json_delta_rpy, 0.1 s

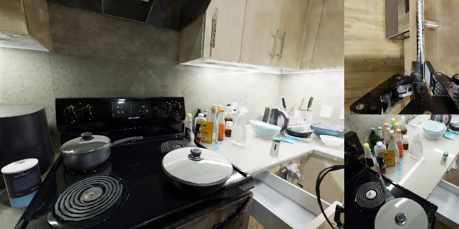R 266 -224 -130, 41 35 -84, 90 0 44, 13. Camera 165 467 365, 89 -42 -20, -42 -91 2

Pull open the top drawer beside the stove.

{"arm": {"rotation": {"roll": 0.0, "pitch": -0.1, "yaw": 0.0}, "grip": 0.00}}
